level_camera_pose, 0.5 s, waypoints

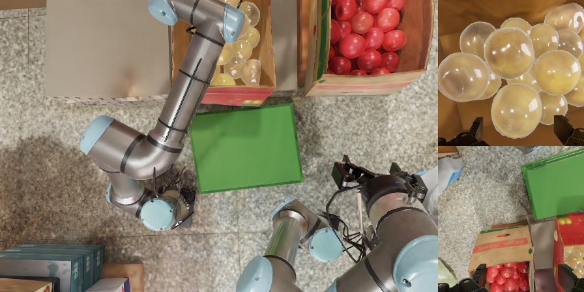R 235 691 12, 8 89 45, -99 1 16, 88. L -135 1020 490, -1 100 -1, -18 -1 -98, 87. Camera 1205, -9 99 7, 100 9 0
R559673253508589545401501516088 L466755372499600499482499402087

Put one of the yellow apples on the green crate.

L467770372499600500482500402087
